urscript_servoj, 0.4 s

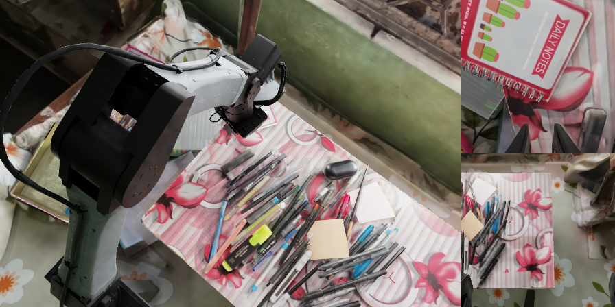R joints -13 78 99 -85 -6 -12, 274 -276 418, 45 0 -89, 0 -100 0, 98. L joints 4 126 80 -34 -2 15, 430 263 70, 17 4 -98, -18 -98 -7, 18. Camera 161 77 774, 26 21 -94, 62 -78 0
servoj([-0.2325, 1.3528, 1.7246, -1.4826, -0.1107, -0.2091]) # right
rq_move(0) # right
servoj([0.0638, 2.2039, 1.3990, -0.5908, -0.0314, 0.2583]) # left
rq_move(208) # left

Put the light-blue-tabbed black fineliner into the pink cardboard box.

servoj([-0.0828, 2.2118, 1.4641, -0.6457, 0.0001, 0.1668]) # left
rq_move(211) # left
